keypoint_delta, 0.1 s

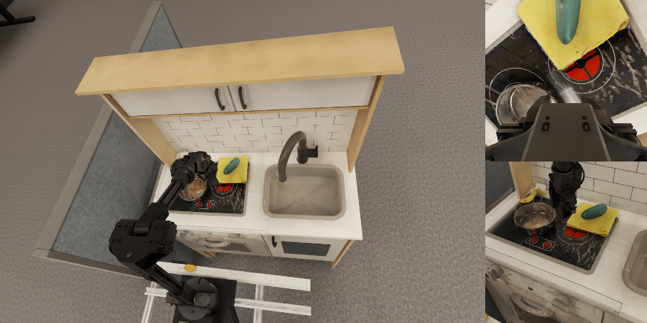R -239 686 348, -10 99 9, 75 13 -64, 32. Camera 764, -17 85 50, 98 19 0

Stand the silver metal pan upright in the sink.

R488503485498498501492499507
